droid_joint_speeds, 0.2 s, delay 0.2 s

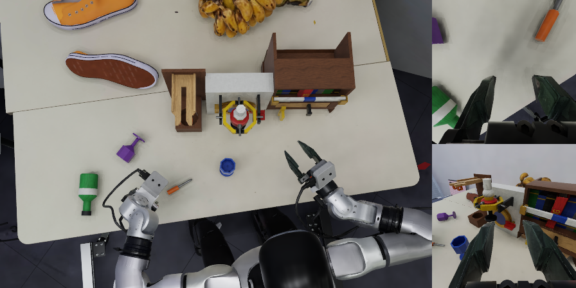R joints -2 -93 23 -59 67 -14 -38, 263 -105 205, 91 41 -9, 41 -91 0, 38. L joints -19 85 -18 -15 -22 58 -54, 236 296 42, 19 -5 -98, -76 -64 -12, 50. Camera 140 118 1106, 19 -4 -98, -21 -98 0

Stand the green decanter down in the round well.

[0.00, 0.00, 0.00, 0.00, 0.00, 0.00, 0.00, 0.52, 0.73, -0.04, 0.67, 0.43, -0.14, -0.39, 0.14, 0.38]
